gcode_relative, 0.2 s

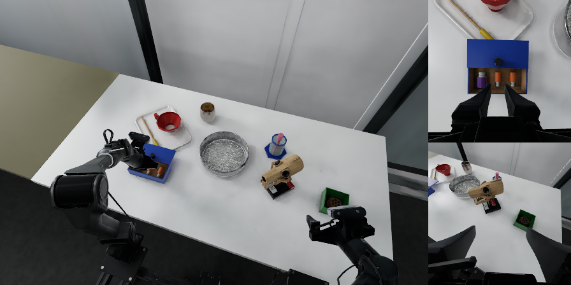R 224 -277 209, 69 30 -66, 40 -92 1, 99. L 273 371 80, 33 1 -94, 2 -100 0, 27. Camera -109 -50 928, 55 19 -82, 33 -95 -1

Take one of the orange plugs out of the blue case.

T1 G91 G1 X0.0 Y0.0 Z0.0 A0.0 B0.0 C0.0 S99.6
T2 G91 G1 X0.6 Y0.0 Z-1.5 A0.0 B0.0 C0.0 S26.6
